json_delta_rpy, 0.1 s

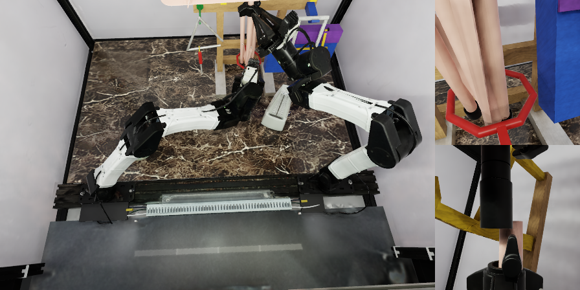R 350 -127 440, 59 61 53, 63 -76 18, 17. L 365 -140 184, 95 -27 -18, -28 -96 -4, 51. Camera -189 -3 878, 38 -1 -92, -4 -100 -1

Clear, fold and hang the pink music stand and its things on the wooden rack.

{"right": {"position": {"x": 2.9, "y": -0.8, "z": 0.5}, "rotation": {"roll": -0.1, "pitch": 0.4, "yaw": 0.1}, "grip": 0.00}, "left": {"grip": 0.11}}
